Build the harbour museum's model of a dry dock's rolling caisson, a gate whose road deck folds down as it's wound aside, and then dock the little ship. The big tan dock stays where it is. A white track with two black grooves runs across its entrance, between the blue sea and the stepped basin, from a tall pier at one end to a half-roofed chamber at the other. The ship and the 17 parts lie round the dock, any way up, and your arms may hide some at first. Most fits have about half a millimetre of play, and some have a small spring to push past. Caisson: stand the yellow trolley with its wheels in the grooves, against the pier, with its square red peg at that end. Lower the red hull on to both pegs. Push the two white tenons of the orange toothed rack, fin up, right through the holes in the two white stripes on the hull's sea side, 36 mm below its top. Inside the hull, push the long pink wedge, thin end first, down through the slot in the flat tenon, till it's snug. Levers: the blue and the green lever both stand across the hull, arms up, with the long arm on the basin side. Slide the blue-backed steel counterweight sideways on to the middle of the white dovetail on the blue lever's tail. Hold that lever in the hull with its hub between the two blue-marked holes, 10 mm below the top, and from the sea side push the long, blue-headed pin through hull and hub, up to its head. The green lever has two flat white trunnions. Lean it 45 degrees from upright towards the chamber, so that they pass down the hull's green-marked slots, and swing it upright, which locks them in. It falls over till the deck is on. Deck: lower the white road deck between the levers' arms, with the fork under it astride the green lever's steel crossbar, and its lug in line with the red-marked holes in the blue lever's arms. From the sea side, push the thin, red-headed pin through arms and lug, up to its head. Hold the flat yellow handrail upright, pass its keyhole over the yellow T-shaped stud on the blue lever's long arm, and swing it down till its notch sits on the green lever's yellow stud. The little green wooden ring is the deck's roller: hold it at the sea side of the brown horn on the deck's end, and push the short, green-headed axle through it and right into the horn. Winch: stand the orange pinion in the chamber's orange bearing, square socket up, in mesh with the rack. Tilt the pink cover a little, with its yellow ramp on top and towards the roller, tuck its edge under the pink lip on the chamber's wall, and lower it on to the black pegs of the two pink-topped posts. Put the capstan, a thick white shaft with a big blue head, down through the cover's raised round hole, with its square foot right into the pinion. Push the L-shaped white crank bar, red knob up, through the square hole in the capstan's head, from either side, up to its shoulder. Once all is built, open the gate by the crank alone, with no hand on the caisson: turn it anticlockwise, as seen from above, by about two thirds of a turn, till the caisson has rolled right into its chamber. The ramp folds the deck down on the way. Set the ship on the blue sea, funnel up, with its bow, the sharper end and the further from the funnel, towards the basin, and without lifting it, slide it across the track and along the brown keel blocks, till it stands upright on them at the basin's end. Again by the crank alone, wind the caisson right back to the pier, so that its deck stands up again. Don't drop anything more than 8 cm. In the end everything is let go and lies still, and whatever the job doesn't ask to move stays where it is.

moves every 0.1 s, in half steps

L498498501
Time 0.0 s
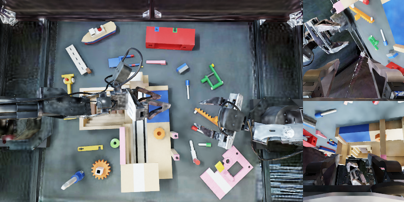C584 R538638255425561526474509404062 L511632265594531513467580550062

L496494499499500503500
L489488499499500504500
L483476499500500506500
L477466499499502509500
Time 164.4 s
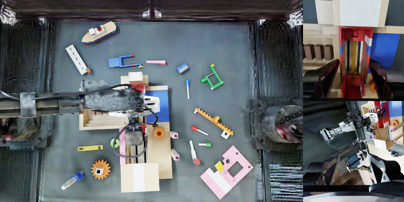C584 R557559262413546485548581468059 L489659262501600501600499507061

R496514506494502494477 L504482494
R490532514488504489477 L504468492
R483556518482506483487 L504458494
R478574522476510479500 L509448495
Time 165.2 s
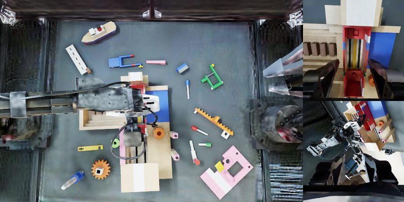C584 R551576266422559481560563451037 L488652262501600501600499507062

R485576507485508475500 L500428500500498487500
R486582503485508473500 L494416502499498485500
R487580500487508475500 L494416502499498485500
R489582497489508474500 L488414502501498485500
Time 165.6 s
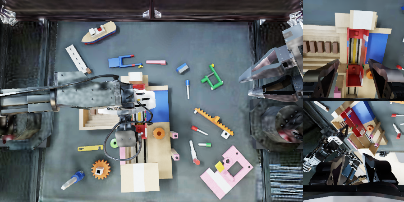C584 R549589266431569479566549443037 L486641263506600501599493509062

R492584496491508473500 L483410499501498485500
R494584494491506473500 L479408501501498483500
R497586492495506472500 L473412501501498485500
R501586489496506470500 L469414502501498485500
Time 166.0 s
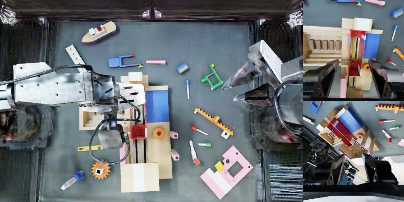C584 R547604265443579478571534438037 L482627264515599503598485511062

R501586485497504472500 L466414501501498485500
R503556491498502482500 L478444499501498489500
R507556489502502482500 L476444498501498489500
R511566488503504478500 L469440496501498489500
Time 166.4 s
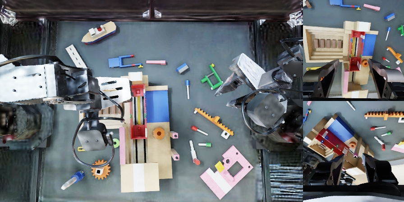C584 R547614264452585478573524436037 L478618265520598504597480512062

R511582482504502473500 L461426496500498487500
R509556489502500482500 L473446496501500489500
R513554487505498484500 L472448497501498489500
R518564485508500478500 L465444495501498489500
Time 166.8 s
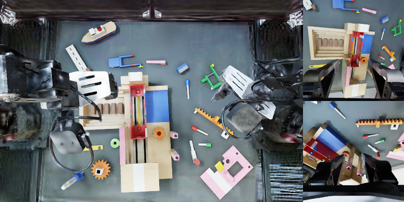C584 R549627260465591480575514435037 L471607266527596505595473514062

R521578480508500474500 L454434496500498487500
R516554486507498483500 L467454496501498489500
R520552489509496484500 L465456495501498489500
R525560487513496481500 L457452491501500489500
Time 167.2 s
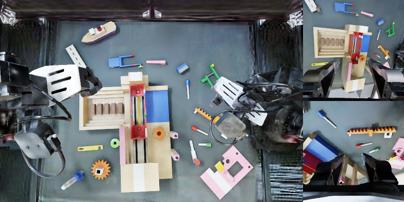C584 R552637258477596484576508436037 L464598266533594507593466515062

R528568482514496478500 L449444492500498487500
R530568483515494480500 L444444491502498487500
R531568485516492480500 L442446492502498487500
R528554490514494485500 L453458493501498489500
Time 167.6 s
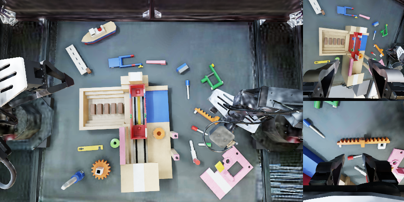C584 R556649254489599491579503438037 L453588265541591509589458516062

R527546491513492487500 L455464492501498491500
R526542496513494489500 L459470491500498494500
R523538494511492490500 L463474491500498494500
R518532498508494493500 L470482493500500494500
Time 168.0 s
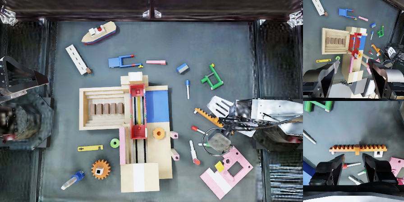C584 R560656253496600497580501441037 L445583265545588511587453517062

R515526499507496496500 L477486495
R513522502505496496500 L481488494499500498500
R511516501504496499500 L487492492
R509512501 L494494494499502498500
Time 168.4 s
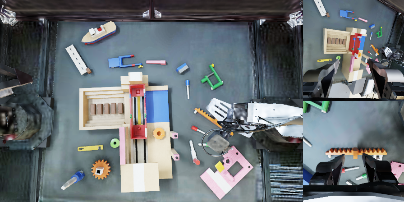C584 R561659253498600499581501442037 L441581265547587512586451518062

R507510502 L496494493
R507508502 L494494494
R507508502 L492496494499502498500
R507508502 L492494494
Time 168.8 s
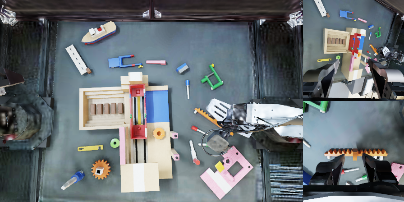C584 R561661253498600499581501441037 L438579264549586513584449518062

R507506502 L498498494
R505504503 L504502494
R505502503 L507502496
R505500503 L507504496
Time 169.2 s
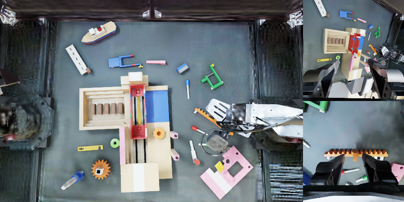C584 R561662253498600499581501441037 L438578264550586513584448518062

R507500502 L507504496
R507500502 L507504496
R507500502 L507504496
R507500502 L507504496
R507500502 L508504497
R505498503 L506502498
R505498503 L504500499
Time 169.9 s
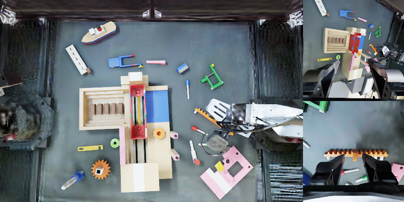C584 R561662253498600499581501441037 L438579264549586512584449518062

R507500502 L504500499
R507500502
R505498503
R505498503
R507500502
R505498503
R505498503
R507500502
R507500502
R505498503
R504510501
R506520500
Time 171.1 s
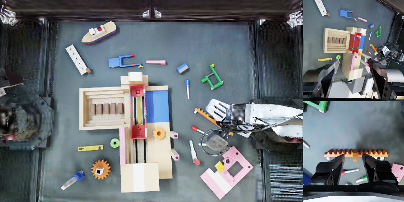C584 R561662253498600499581501441037 L439579264549586512585450518062

R508526499
R506524500
R507520502
R507518502
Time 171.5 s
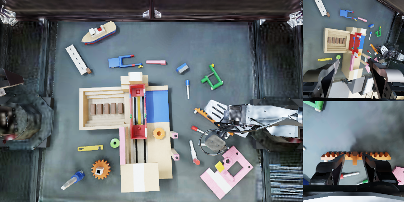C584 R561667252498600499581501441037 L439579264549586512585450518062

R507518502
R507514502
R507510502
R507508502
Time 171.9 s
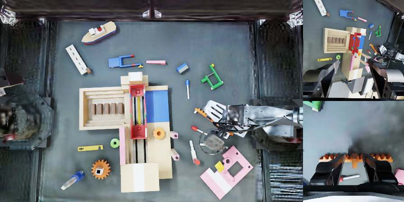C584 R561669252498600499581501441037 L439579264549586512584450518062

R505506503
R505506503
R507504502
R507502502
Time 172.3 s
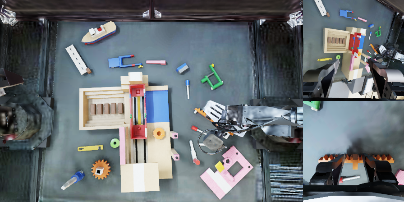C584 R561670252498600499581501441037 L439579264549586512584449518062

R507500502
R507500502
R507500502
R507500502
R507500502
R507498502
R504498501
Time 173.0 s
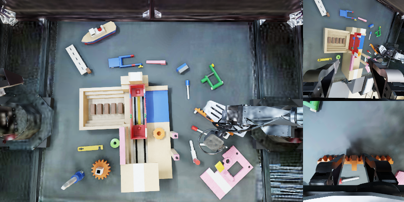C584 R562670253499600499581501442037 L439579264549586512584449518062

hold
hold
hold
hold
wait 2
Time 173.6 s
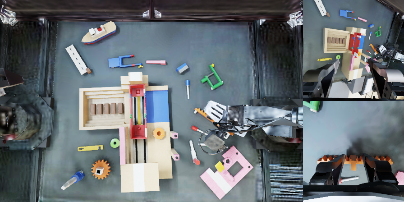C584 R562670253498600500581501442037 L439579264549586512584449518062

hold
R501500502501500497463
R503500501501500497463
R500500500500500500478
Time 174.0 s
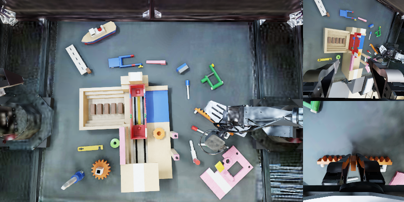C584 R562670253499600500582501442010 L439579264549586512584449518062

R497500499500500500491
R496500499500500500491
R498500501500502500491
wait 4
R500482500
R498466501
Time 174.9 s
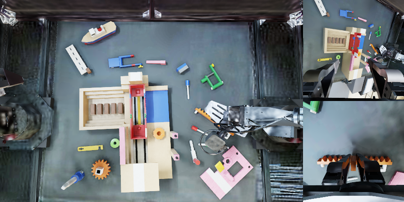C584 R563669253499600500582501442010 L439579264549586512584449518062

R494452500
R484446501
R463442502499508509491
R442440503498514513491
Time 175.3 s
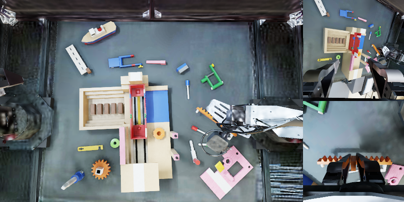C584 R561661253498600500580501440010 L439579264549586512584449518062

R419428504496520518491
R405418505493524523491
R399408507492528526491
R397402507492530526491
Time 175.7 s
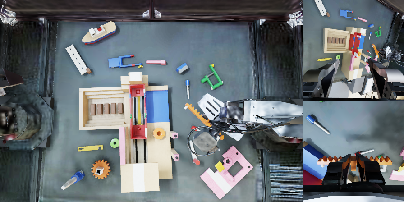C584 R546648253486599498570508429010 L439579264549586512584449518062

R401398508491528524491
R405394507489526525491
R403396507489526525491
R399400507490526527491
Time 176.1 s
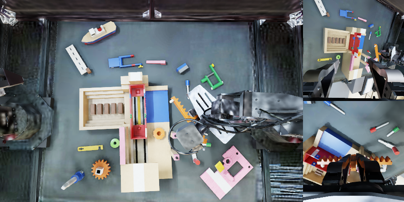C584 R530632253473596495556512418010 L439579264549586512584449518062

R402420503491522524491
R408438501494518521491
R410448496496516518491
R435460496497510516491
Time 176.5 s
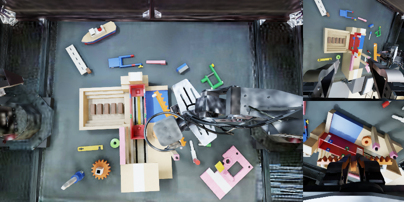C584 R517624254465593496545513412010 L439579264549586512584449518062

R435466494497508516491
R422466494495512516491
R409464493495516516491
R437500500497516503491
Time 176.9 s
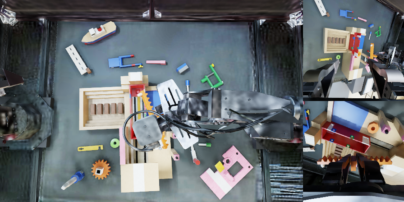C584 R506622253459591496538513408010 L439579264549586512584449518062

R465534510499516490491
R486546515499516485491
R499548517501514483491
R508552518502514480491
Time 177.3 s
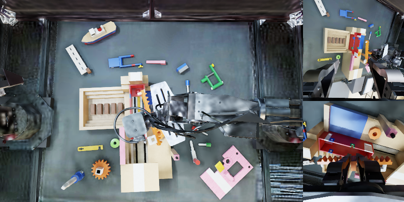C584 R504632254469595499530509405010 L439579264549586512584449518062

R513552519502512480491
R520556521501514478491
R526558521501516477491
R523552520501514478491
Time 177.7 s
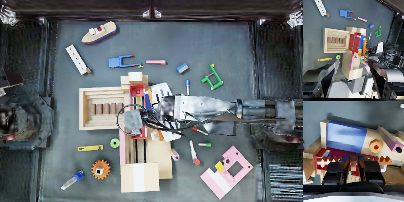C584 R508644256485599502522506403010 L439579264549586512584449518062

R520544515498512482491
R518538509495512485491
R515532508494512487491
R509518508496508493491
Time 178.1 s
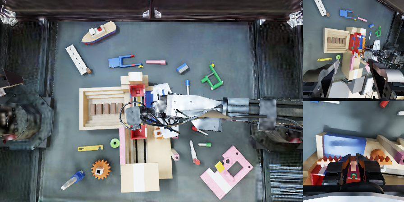C584 R511651257495600501517502401010 L439579264549586512584449518062

R501512504496512493491
R496512499495514491491
R481498500498514494491
R466476505503512501491
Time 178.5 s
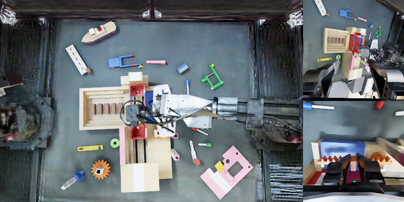C584 R511655257502600499509499400010 L439579264549586512584449518062

R466472505504508505491
R472478505502506506491
R480482503502502506491
R484482501500502506491
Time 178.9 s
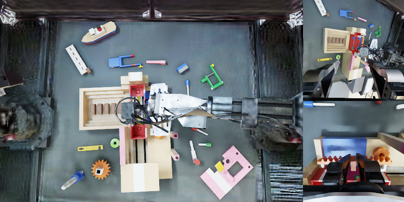C584 R509654258503600500506500400010 L439579264549586512584449518062

R485482501500500506491
R487484500500500506491
R488484502500500506491
R488484502
R487484500
R487484500500500506491
R487484500500500506491
R488484502500500506491
R488484502500500506491
R487484500
R487484500500500506491
R488484502500500506491
R486494503500500506491
R488504502500502506491
R488506502500502506491
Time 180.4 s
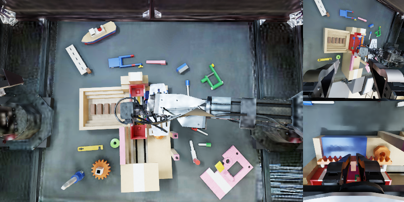C584 R508655258501600500505500400010 L439579264549586512584449518062

R492508503
R496510501
R496510501
R499508503
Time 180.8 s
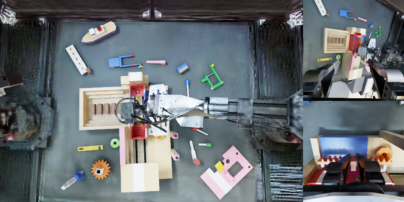C584 R508658258500600500505500400010 L439579264549586512584449518062

R496502501
R496500499499502504491
R494498500
R491496499
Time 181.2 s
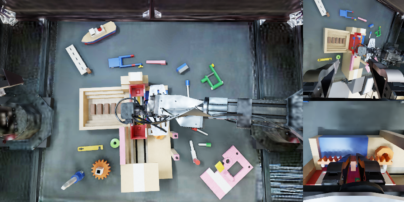C584 R508658258500600500505500400010 L439579264549586512584449518062

R494496502
R492494503
R494496500
R494494500
R492494503
R494494500
R494494500
R492494503
R494494502
R494494502
R494494502
R494494500
R492494503
R494494502
R494494500
R494494500
R494494500
R494494502
R494494500
R494494500
R496496501
R496496501
R498496501
R498496501
R498496501
R498496501
R498496501
R498496501
R498496501
R498496501
R498496501
R498496501
R498496501
R498496501
R498496501
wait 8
R498498501
R496500501
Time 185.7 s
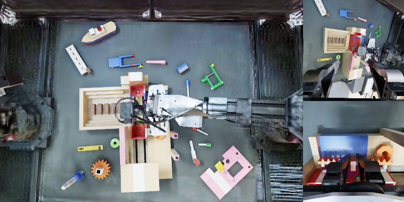C584 R506658258499600500504500400010 L439579264549586512584449518062

hold
R497502499
R497502499
R495502497
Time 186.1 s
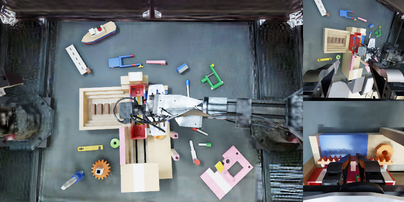C584 R506658258499600500504500400010 L439579264549586512584449518062

R496502499
R493504498
R492504501
R494504500
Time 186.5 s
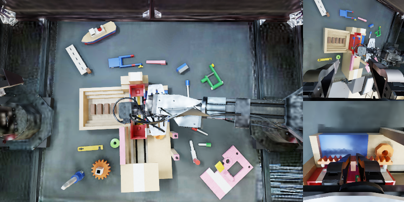C584 R506657258500600500504500400010 L439579264549586512584449518062

R493504498
R493504498
R493504498
R493504498
R493504498
R493502498
R493504498
R494504500
R493504498
R493504498
R493504498
R493502498
R495502497
R495502497
R494502502
R496502508
R494502508
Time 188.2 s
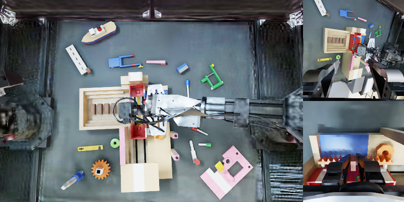C584 R506658258500600500505500400010 L439579264549586512584449518062

R495502510
R496502508
R496500508
R496500506
R497502503
R496502499
R496502495
R497502491
R497502491
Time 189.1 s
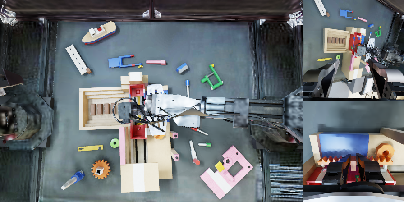C584 R506658258500600500505500400010 L439579264549586512584449518062

R498502488
R497502486
R497502486
R497504486
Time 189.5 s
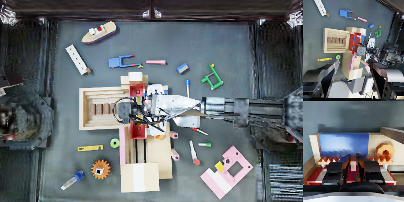C584 R506658258500600500505500400010 L439579264549586512584449518062

R498504488
R497504491
R498504494
R497504499
R497504499
R497504497
R497504497
R497504497
R497504497
R497504497
R497504497
R497504497
R499504496
R499502496
hold
R504502499
